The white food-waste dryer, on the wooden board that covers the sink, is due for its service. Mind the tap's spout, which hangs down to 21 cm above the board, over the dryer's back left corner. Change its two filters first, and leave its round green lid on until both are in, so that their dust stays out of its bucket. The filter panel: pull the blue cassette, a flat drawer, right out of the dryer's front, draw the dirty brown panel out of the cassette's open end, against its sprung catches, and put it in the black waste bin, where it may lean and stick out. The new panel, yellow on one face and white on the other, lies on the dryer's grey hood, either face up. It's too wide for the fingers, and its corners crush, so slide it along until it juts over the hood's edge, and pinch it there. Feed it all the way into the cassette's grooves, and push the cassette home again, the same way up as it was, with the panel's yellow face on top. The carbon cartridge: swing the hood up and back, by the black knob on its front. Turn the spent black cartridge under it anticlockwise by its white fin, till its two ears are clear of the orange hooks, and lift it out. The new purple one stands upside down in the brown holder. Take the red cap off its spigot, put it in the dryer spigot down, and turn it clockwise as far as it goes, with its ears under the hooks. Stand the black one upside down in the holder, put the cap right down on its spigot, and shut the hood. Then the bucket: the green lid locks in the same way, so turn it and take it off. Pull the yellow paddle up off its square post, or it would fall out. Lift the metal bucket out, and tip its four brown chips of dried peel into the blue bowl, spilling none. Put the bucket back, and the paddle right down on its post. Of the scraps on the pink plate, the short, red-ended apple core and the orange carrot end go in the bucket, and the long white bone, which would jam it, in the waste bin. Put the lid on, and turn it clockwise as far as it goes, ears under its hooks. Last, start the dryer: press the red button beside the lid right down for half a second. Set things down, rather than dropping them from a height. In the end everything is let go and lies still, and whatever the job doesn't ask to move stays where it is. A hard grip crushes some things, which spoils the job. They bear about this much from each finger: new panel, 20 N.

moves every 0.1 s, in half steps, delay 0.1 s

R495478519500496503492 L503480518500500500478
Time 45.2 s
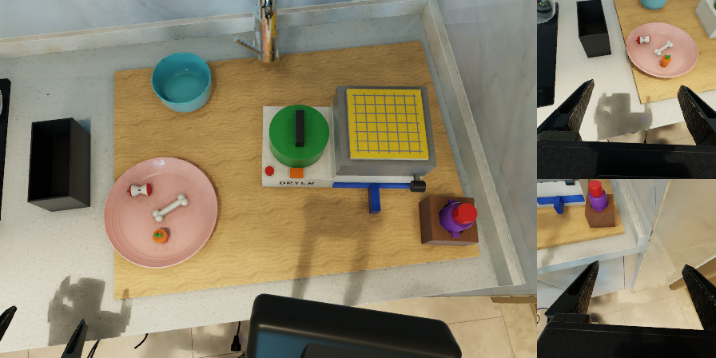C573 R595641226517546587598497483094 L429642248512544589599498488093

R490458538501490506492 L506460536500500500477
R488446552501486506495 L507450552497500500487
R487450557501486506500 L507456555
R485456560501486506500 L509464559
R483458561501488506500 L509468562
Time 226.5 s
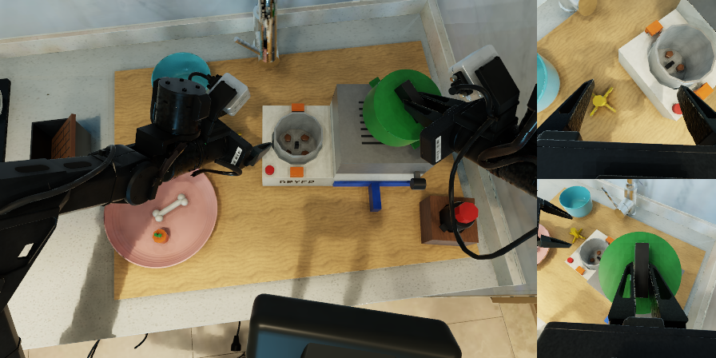C573 R551621317453552571583499556014 L497653322557562554572494431092

L540494489512514489500
L536504491510514490500
L541508495514516489500
L541510495513514487500
L525512492505508494500
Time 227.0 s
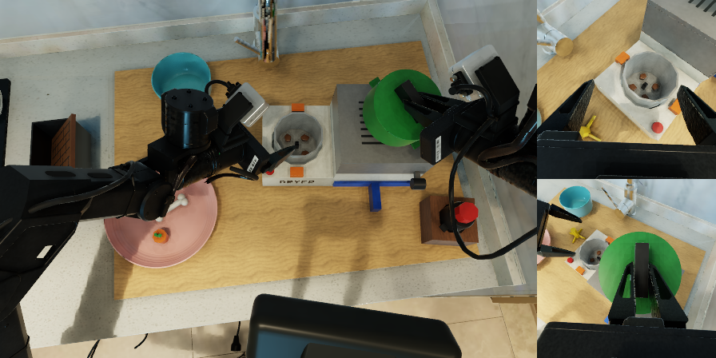C573 R551621317453552571583499556014 L507650321570547554563496422092

L519512495505508497500
L523506498508510496500
L523506501507508495500
L521508499504506495500
L520506501507506495500
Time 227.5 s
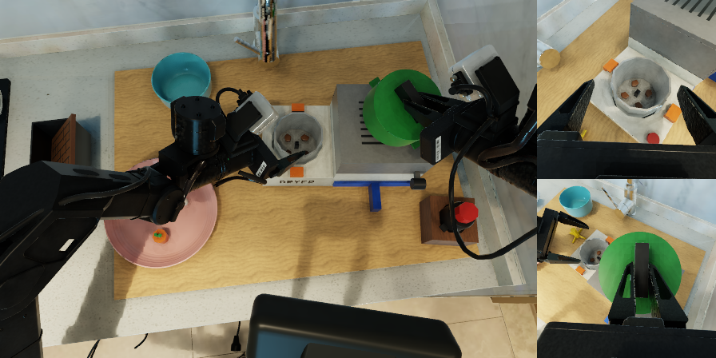C573 R551621317453552571583499556014 L511652321574543552558497419092

L521504499507508495500
L518504500507508495500
L514502499504506498500
L508502499
L506500499
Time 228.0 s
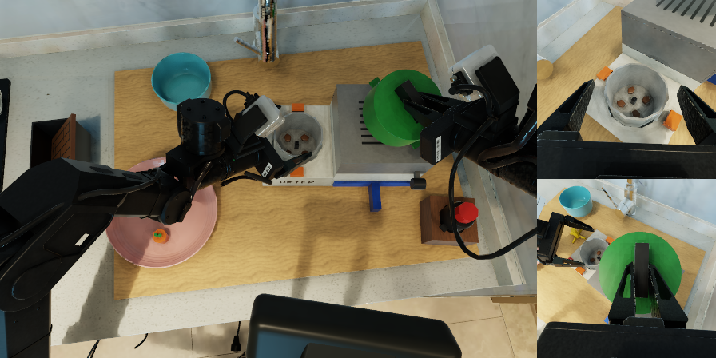C573 R551621317453552571583499556014 L513653321577539550555499416092

L504500498
L504500498
L504500498
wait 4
L507510504501504498500
L513518506500506497500
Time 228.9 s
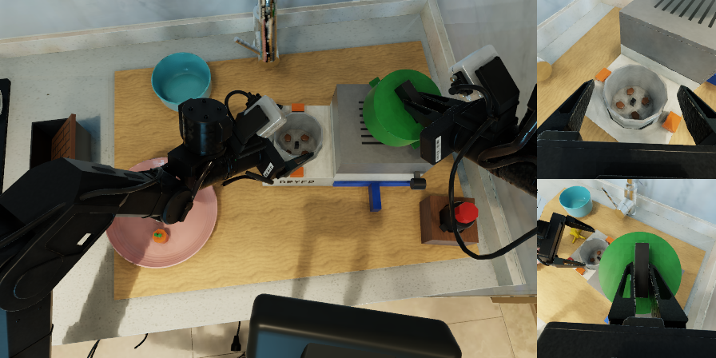C573 R551621317453552571583499556014 L515653321579538549553500415092

L512526507498504499500
L507520504
L503516505
L503514505502502501500
L503516505
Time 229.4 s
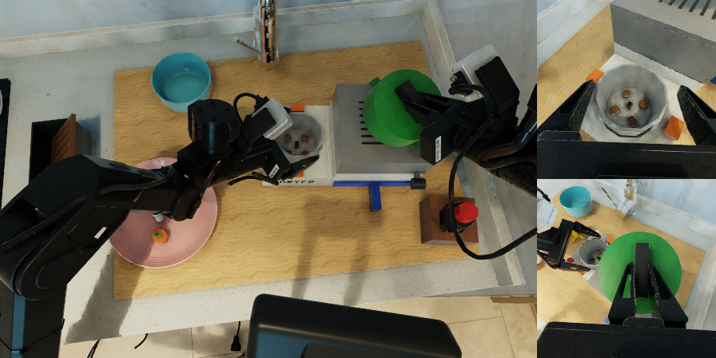C573 R551621317453552571583499556014 L517657321580538546550499414092

L501518506
L501518506
L499512504
L499506504
hold
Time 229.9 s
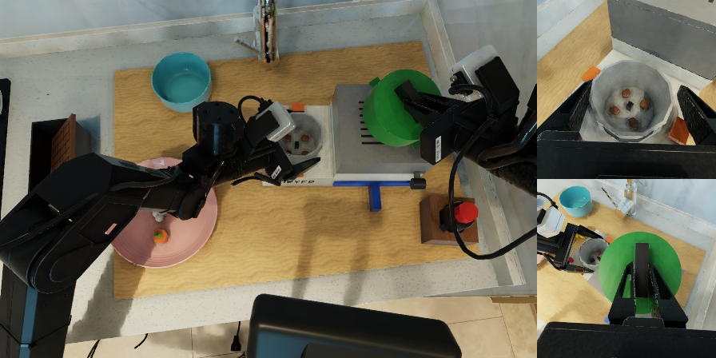C573 R551621317453552571583499556014 L518660321581538546550499413092

hold
hold
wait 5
L500500500500500500460
L500500500500500500460
L501500498498500499460
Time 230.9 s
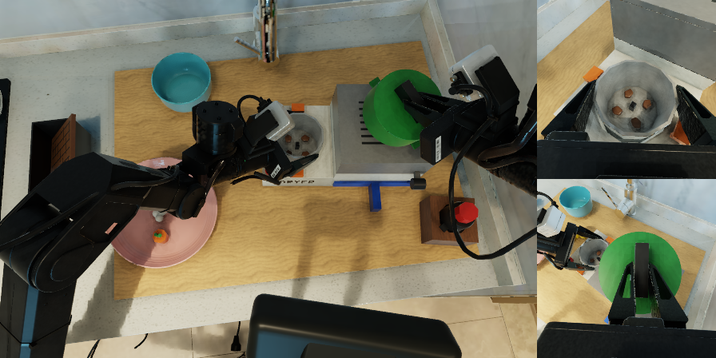C573 R551621317453552571583499556014 L518660322580538546550499413084

L501500498498500499460
L498500499500500500460
L500500500
hold
L503482503
L505466504
L505452504
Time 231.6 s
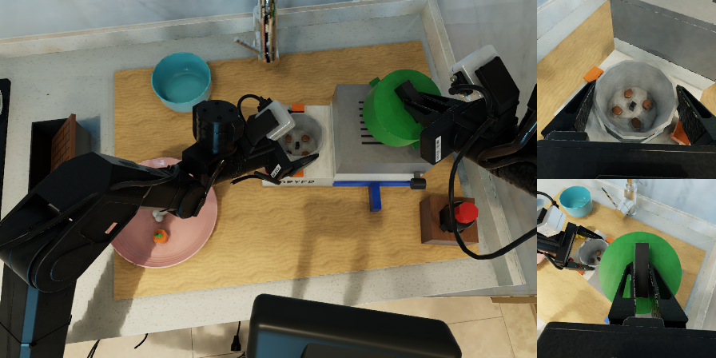C573 R551621317453552571583499556014 L518660322580539545550499413084

L503442503
L502418504504500495490
L497406503505500494490
L476414511495492488490
L456430519481486482490
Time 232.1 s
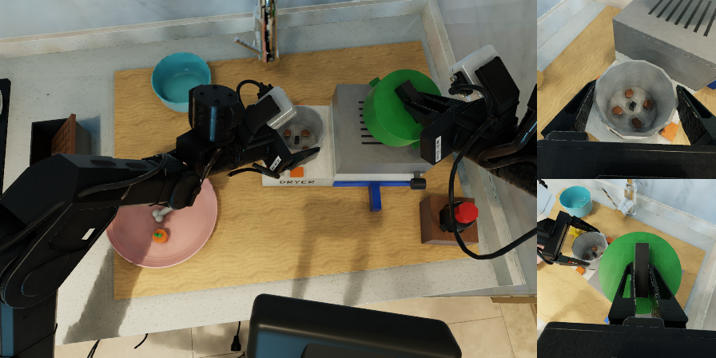C573 R551621317453552571583499556014 L517650322580541544550495414084

L442450527477482481490
L433462531475480480490
L435468529475478480490
L435474529477478481490
L436476531477480481490
